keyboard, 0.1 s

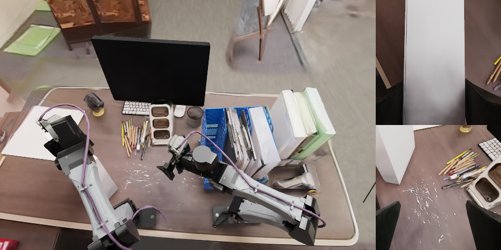R -85 696 298, -88 19 43, 44 0 90, 87. L -428 672 314, -68 61 41, 58 11 81, 63. Camera 976, 0 84 54, 100 0 0

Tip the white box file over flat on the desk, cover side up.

L> a12 s10 k1 e2 j1 x40
